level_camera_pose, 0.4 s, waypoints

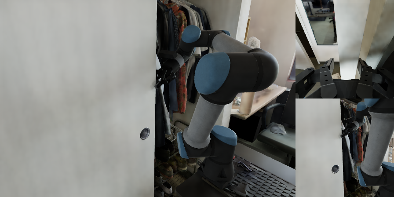R 28 272 847, -65 50 -57, -66 0 75, 47. Camera 702, 0 38 93, 100 0 0
R507568462435550443434500575047

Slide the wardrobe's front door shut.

R508568461435550443434500575048
